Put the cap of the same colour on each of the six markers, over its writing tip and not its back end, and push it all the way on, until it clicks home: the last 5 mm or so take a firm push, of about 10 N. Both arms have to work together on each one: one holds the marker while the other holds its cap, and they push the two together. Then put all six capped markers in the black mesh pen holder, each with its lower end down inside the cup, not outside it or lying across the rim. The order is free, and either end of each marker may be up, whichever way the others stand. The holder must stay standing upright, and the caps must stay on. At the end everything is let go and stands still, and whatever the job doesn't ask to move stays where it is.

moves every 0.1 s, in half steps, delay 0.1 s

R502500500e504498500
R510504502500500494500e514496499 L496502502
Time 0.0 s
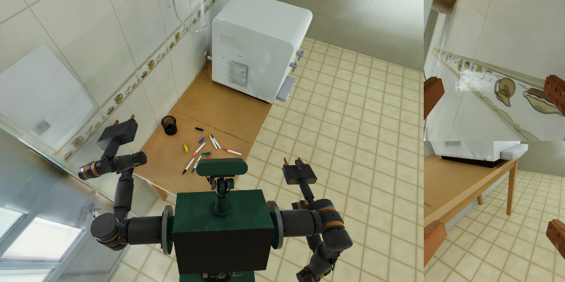C560 R616770377495533594600501505072e630788245 L411697391495534594406531484072e415740360

R522506503501500488500e526492495 L496502502
R532508504501500482500e540486492
R542510504501498476500e555480491
R550508504501496472500e565472489
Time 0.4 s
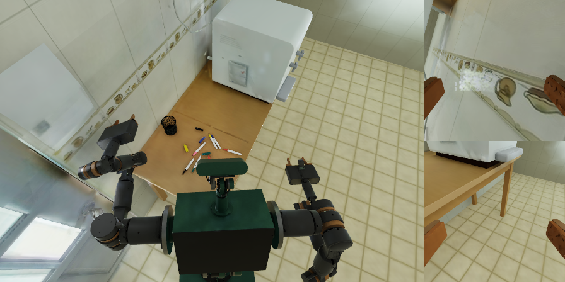C560 R620769377498533594600494504072e635787244 L411697391495534594406531484072e415740360

R558504507502496468500e577464490
R562498509504496464500e584456492
R566492509504492458500e592444492
R566488511502490454500e596434495
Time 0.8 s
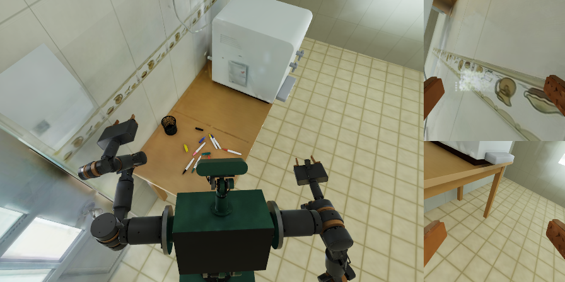C560 R634769378503530595594467507072e653777241 L411697391495534594406531484072e415740360

R563478515504486452500e600422503
R559470521504482448500e602410507
R551466524505480446500e599400517
R539460528505474446500e597388525
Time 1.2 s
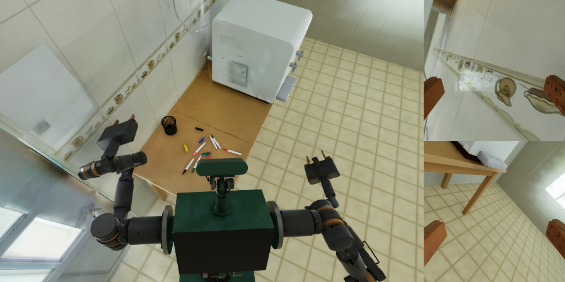C560 R646763382502525597574435515072e674759242 L411697391495534594406531484072e415740360

R528456533503470444500e592378534
R514454537503468442500e584370550
R498454540501464442500e575364562
R482456545499460442500e563360573
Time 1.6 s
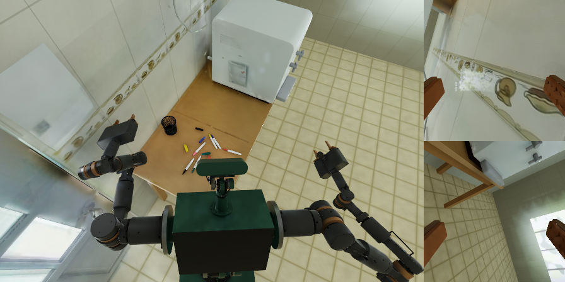C560 R650752389489523597536410526072e693733250 L411697391495534594406531484072e415740360

R466460544499456444500e546362584
R450466544499454446500e532362594
R438474543496452448500e517366605
R422482540495448446500e501368616
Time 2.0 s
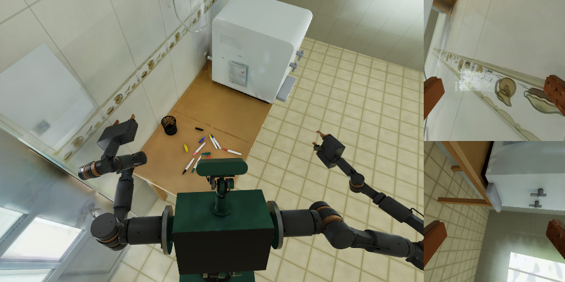C560 R642745396471531591494405530072e702707266 L411697391495534594406531484072e415740360

R412490536494448448500e484378623
R403500529494448450500e470388629
R395508523494448452500e454400630
R387514515492448456500e440408631
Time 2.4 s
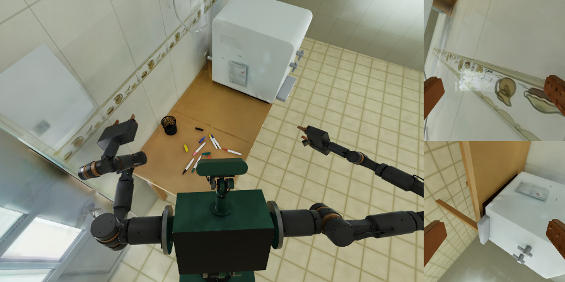C560 R620743403452552571443420520072e698679294 L411697391495534594406531484072e415740360

R384520507492450460500e428422627
R382526498492450462500e420436624
R382530490492450464500e412450618
R383530482494452466500e407460610
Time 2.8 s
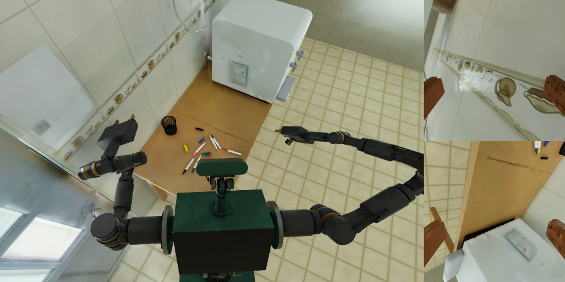C560 R594748403447571547419442497072e683663321 L411697391495534594406531484072e415740360

R389532477496454468500e403472598
R395532471495458472500e404480588
R398532465495460476500e402488579
R406528462495464478500e407494568
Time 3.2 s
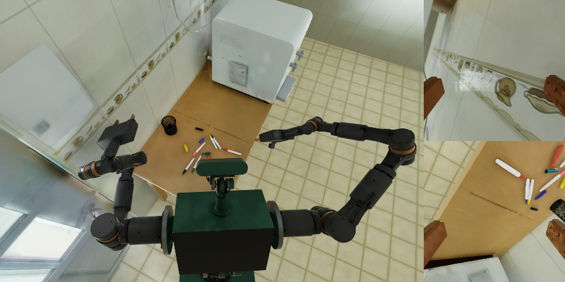C560 R570755396453584526413460470072e663658341 L411697391495534594406531484072e415740360

R414526460495466480500e409500560
R422524460497468484500e418502548
R430522461499472486500e424504540
R440518465499476488500e432506533
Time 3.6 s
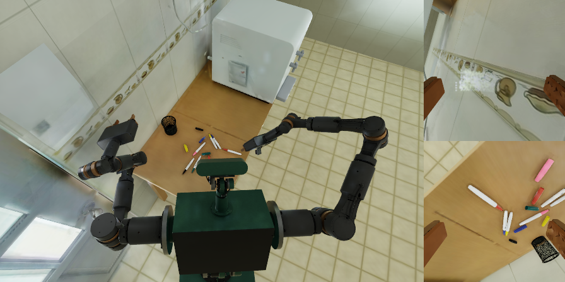C560 R554761387459590512418469452072e646658353 L411697391495534594406531484072e415740360

R451514472498482490500e445506525
R465510478498486494500e457506516
R475506487500490496500e469504511
R486502495502496496500e482502507
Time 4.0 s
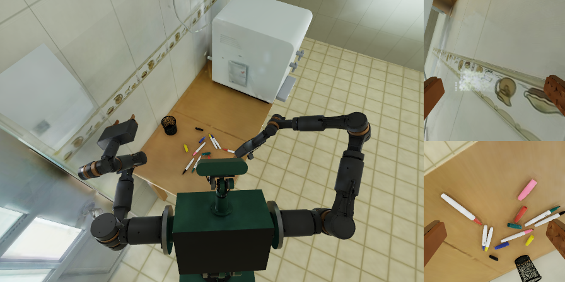C560 R543764379465593504425474439072e634659359 L411697391495534594406531484072e415740360

R494498502e492500502
R500498506
R502498508
R502498508
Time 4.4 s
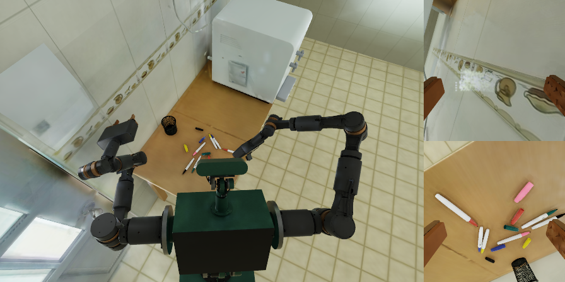C560 R541765378466594504426475438072e632660360 L411697391495534594406531484072e415740360

R504498508
R502498504
hold
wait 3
R500500500484542501460
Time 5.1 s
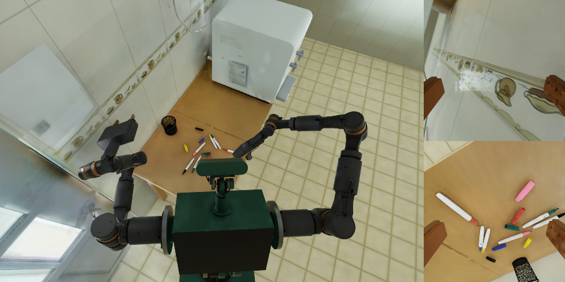C560 R541765378466594504425475438072e632659359 L411697391495534594406531484072e415740360

R500500500468584504460
R500500500466594504461
R502500502466596504473
R502500502468594502484
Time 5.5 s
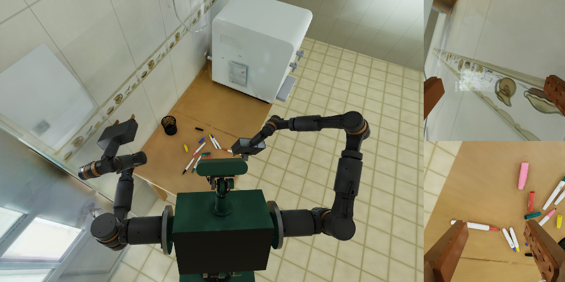C560 R541765378465594503406465499034e628655357 L411697391495534594406531484072e415740360

R502500500466594502494
R502500500466594504500
R502500502468594504500
R502500500466594502500
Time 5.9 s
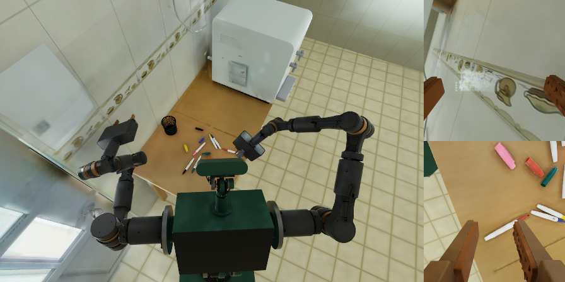C560 R541765379465594504434473570024e623649353 L411697391495534594406531484072e415740360

R502500500466594502500
R502502500466594502500
R502500500466594504500
R502500502482552501500
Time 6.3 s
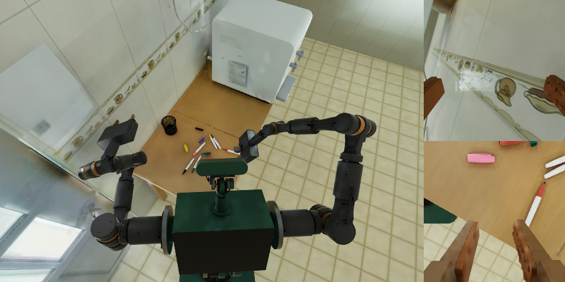C560 R541765378465594503502497600024e616644349 L411697391495534594406531484072e415740360

R502500500498508500500
hold
hold
hold
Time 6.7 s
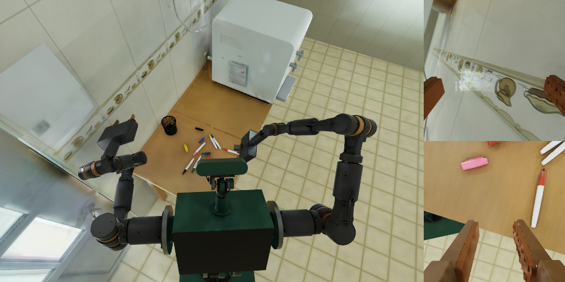C560 R541765378465594504516502599024e614644348 L411697391495534594406531484072e415740360

hold
R498504502e498504504
R494512506e499514516
R489522512498500500500e505530530
R485532519e508544544
R485540529498504500500e510556551
R486548535498506500500e511566555
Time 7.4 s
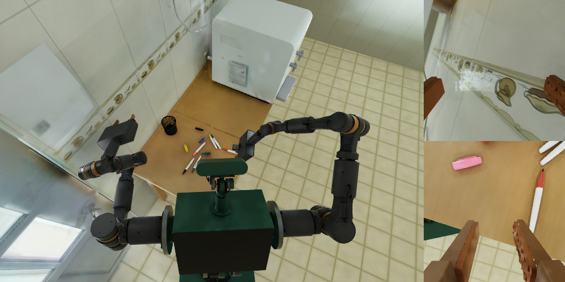C560 R539770382466594504516502599024e615650354 L411697391495534594406531484072e415740360

R488554543500508500500e514574553
R492556548500512500500e516578551
R496556550502512502500e516578545
R500554548502514502500e514572537
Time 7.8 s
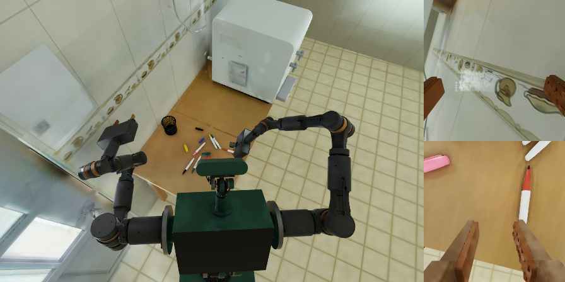C560 R537781392467594506523501597024e618665365 L411697391495534594406531484072e415740360

R504550542500514500500e511562529
R504540532500510500500e507548520
R503524520500506500500e506528510
R502508508e502510504
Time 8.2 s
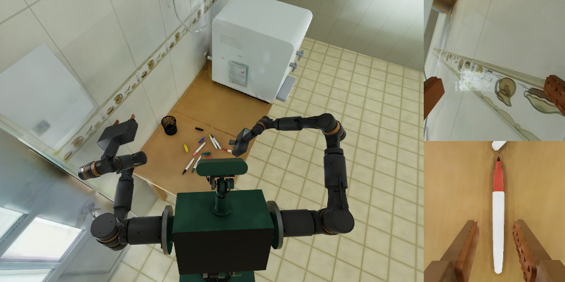C560 R538791400467594510531500595024e620677370 L411697391495534594406531484072e415740360

hold
hold
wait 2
R498516500e494508504
R492546500e483528511
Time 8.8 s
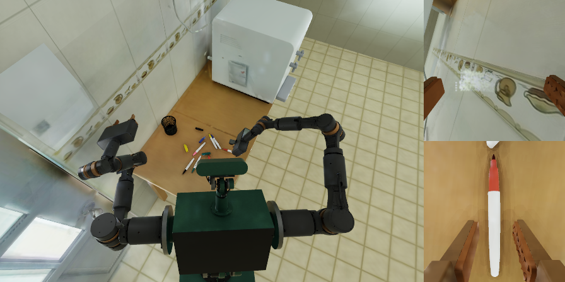C560 R538792401467594511532500595024e620679371 L411697391495534594406531484072e415740360

R492552498e481534511
R496528498e492518506
R498506500
hold
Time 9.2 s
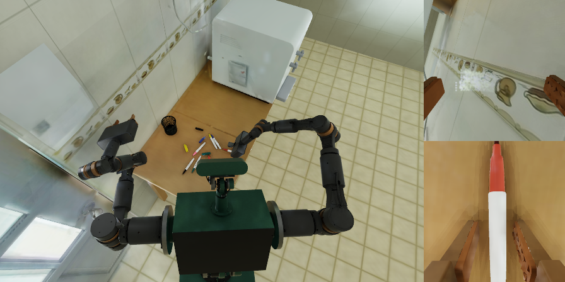C560 R537799401467594510532501595024e618683373 L411697391495534594406531484072e415740360

hold
hold
R500500500500500500476
R500500500500500500476
R500500500500500500485
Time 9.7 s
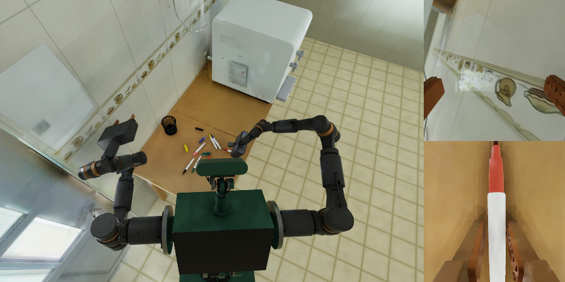C560 R537799401467594510532501595014e618683373 L411697391495534594406531484072e415740360

R500500500500500500490
R500500500500500500490
R500500500500500500490
R500476500
R500452500
R500466502486544505490
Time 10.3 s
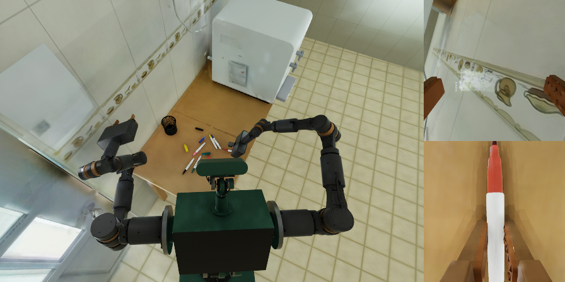C560 R537796401468594510531501595010e618682372 L411697391495534594406531484072e415740360

R500492502471588511490
R490468490471554515490
R479436479477512521490
R475424481477504525490
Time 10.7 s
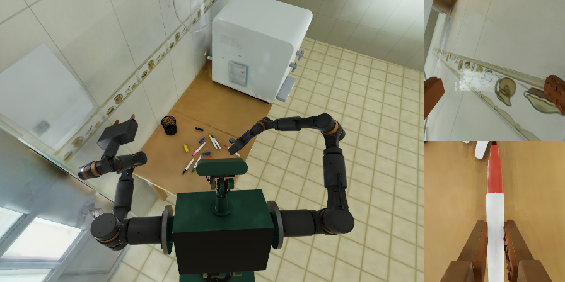C560 R535788399463593506564521574010e620678370 L411697391495534594406531484072e415740360

R475426479477502525490
R475424479477504525490
R475424479477504525490
R486460489487502513490
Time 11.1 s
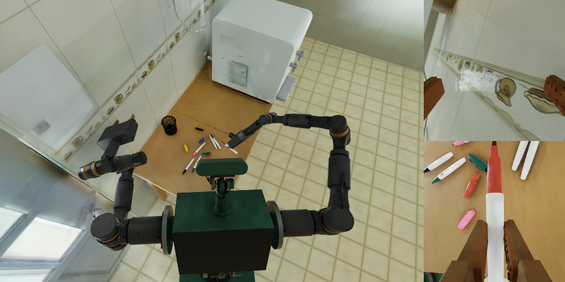C560 R530772395446584491560545567010e632680370 L411697391495534594406531484072e415740360

R498492500
hold
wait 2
L504504504498502500500e504502500
L517516517490504496500e514508497
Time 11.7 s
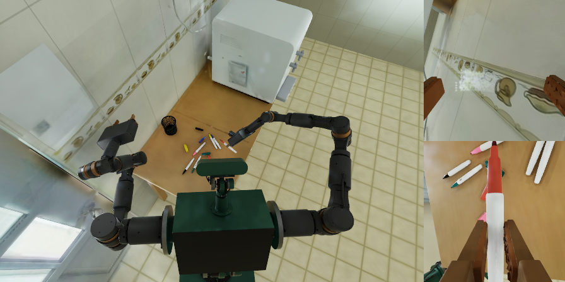C560 R528768394442581489558550564010e635682370 L411697391496534594406531484072e416740360

L538532534482508491500e526516495
L560550547474510491500e541524490
L578570554464512490500e553528486
L597588557459514488500e561530481
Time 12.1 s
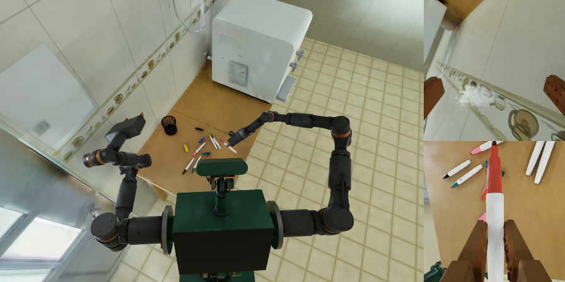C560 R528768394442581489558550564010e635682370 L420705399503549587407534484072e422744358

L616608555454514490500e569536475
L632626544450514494500e574538467
L645642529446512495500e578536464
L650652511446510499500e578534458
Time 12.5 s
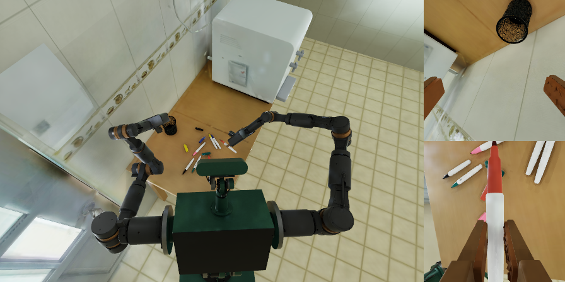C560 R528768394442581489558550564010e635682370 L446729410515575564408535481072e436751352

L653658487448510506500e578532454
L650658467449508510500e574528449
L639652448453508512500e568522449
L625642434459508514500e564520449
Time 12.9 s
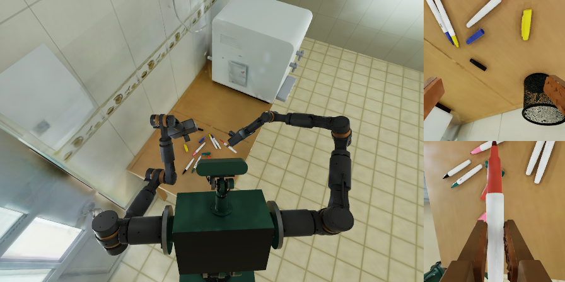C560 R528768394442581489558550564010e635682370 L474758408515593534406524475072e451757344

L606624427465508514500e556514453
L592606424471508515500e548510456
L571584433477506513500e538506464
L548560448486504509500e527504473
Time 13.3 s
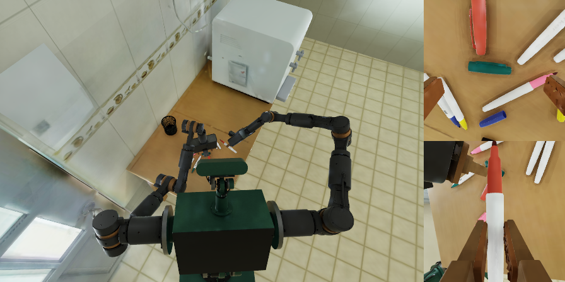C560 R528768394442581489558550564010e635682370 L499787392504600506403506476072e463760334

L527532469492502506500e515502485
L509512488e506500494
hold
hold
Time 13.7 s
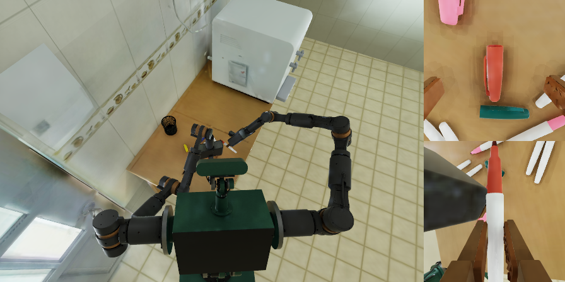C560 R528768394442581489558550564010e635682370 L504794386500600500403500477072e467760330

hold
hold
L500504500500502500460
L498510502500502500460
L498510502500502500463
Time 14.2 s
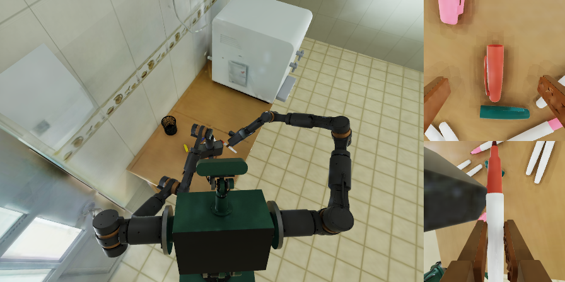C560 R528768394442581489558550564010e635682370 L504794386500600501403501477057e467761330

L500510500500502500474
L498510500500502500486
L498506500500502500495
L500506500
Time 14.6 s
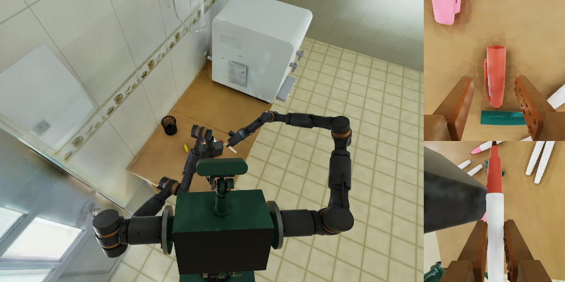C560 R528768394442581489558550564010e635682370 L504796387501600501402501479028e466761330

L500506500
L500506500
L500506500
L500504500
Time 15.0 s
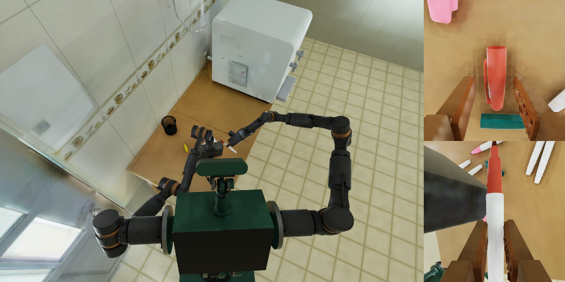C560 R528768394442581489558550564010e635682370 L504797387501600501402501479026e466762329

L500504500
L500506500
L498506500
L498506500
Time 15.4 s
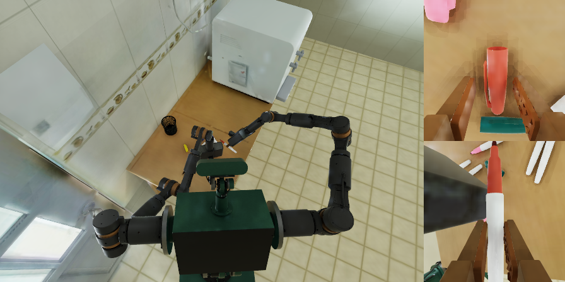C560 R528768394442581489558550564010e635682370 L504798387501600501402501479026e466762329

L500504500
L500504500
L500506500
L500506500
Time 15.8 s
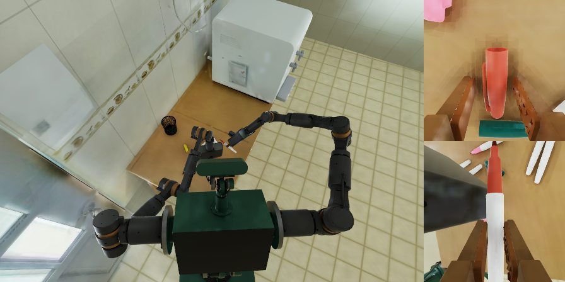C560 R528768394442581489558550564010e635682370 L504799387501600501402501479026e466763329

hold
hold
hold
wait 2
L500502500500500500474
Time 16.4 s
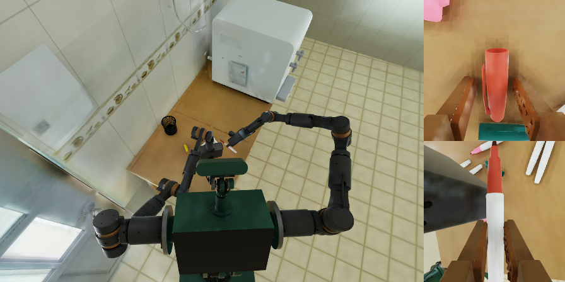C560 R528768394442581489558550564010e635682370 L504799387501600501402501479026e466763329

L500502500500500500474
L500502500500500500483
L500500500500500500489
L500500500500500500489
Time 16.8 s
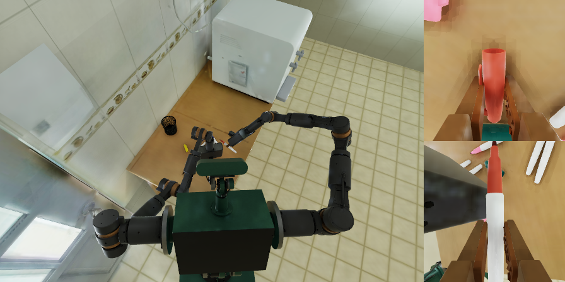C560 R528768394442581489558550564010e635682370 L504799387501600501402501479012e466763329

L500502500500500500489
L500476500
L500450500
L500464502502452500490
L502490502500406500490
L509484514507440488490
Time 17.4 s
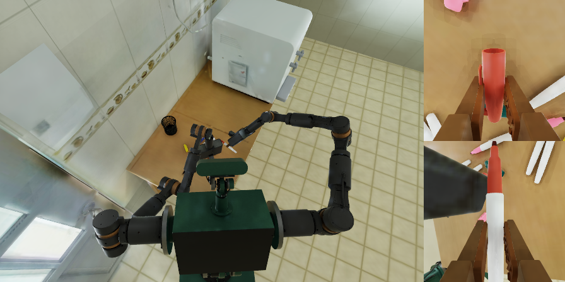C560 R528768394442581489558550564010e635682370 L503794387500600501411500454012e467761329

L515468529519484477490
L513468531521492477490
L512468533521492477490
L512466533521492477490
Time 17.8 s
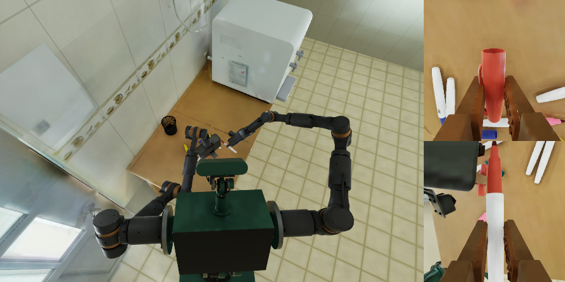C560 R528768394442581489558550564010e635682370 L506788392512599512422517440012e469762326

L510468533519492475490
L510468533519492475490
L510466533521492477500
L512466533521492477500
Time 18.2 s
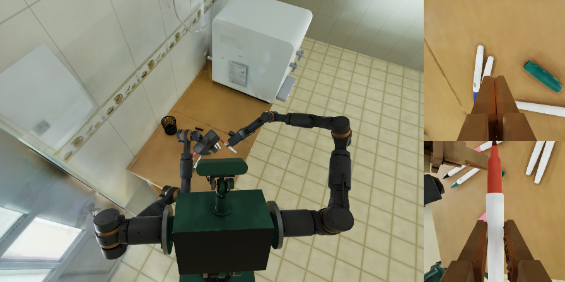C560 R528768394442581489558550564010e635682370 L509779400531590531432544441000e469765322

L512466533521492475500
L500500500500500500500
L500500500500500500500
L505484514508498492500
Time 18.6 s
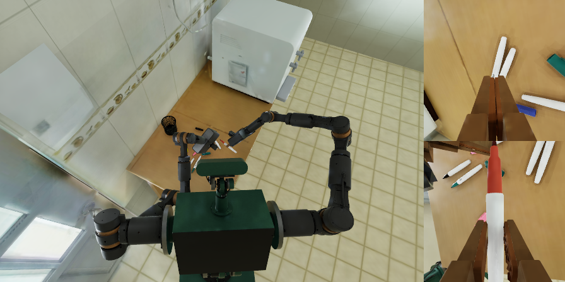C560 R528768394442581489558550564010e635682370 L510776404537584539439554442000e469767320

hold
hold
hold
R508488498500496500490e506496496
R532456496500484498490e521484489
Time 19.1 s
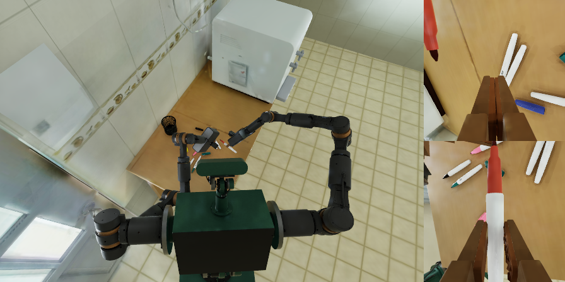C560 R528768394442581489558550564010e635682370 L511774406540581542441558444000e469767319

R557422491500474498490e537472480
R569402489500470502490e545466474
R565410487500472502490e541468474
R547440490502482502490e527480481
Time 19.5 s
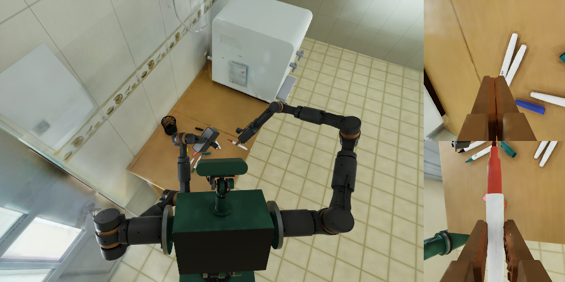C560 R541753390447582476544550575010e642677366 L511774406540581542441558444000e469767319

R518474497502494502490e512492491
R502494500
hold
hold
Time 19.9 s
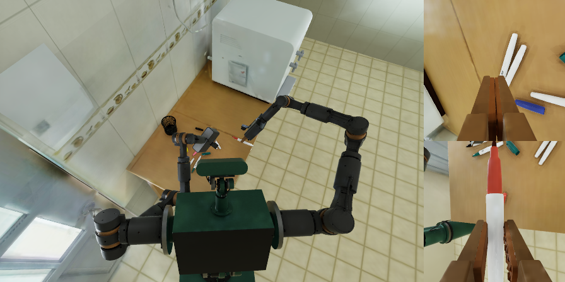C560 R545747390448581474539550577010e645674364 L511774406540581542441558444000e469767319

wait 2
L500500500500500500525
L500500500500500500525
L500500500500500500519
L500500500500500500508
